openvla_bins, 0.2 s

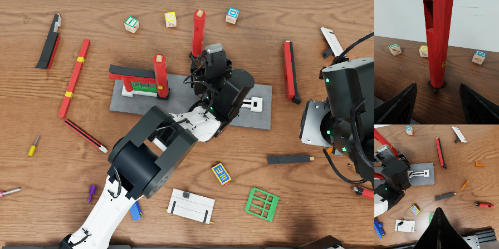R 229 -15 598, 6 -21 98, 99 14 -3, 0. L 45 -174 928, -26 -79 56, 96 -24 11, 61. Camera 885, 1 -33 -94

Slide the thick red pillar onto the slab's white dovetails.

128 128 128 128 128 128 0 128 127 127 128 128 128 170
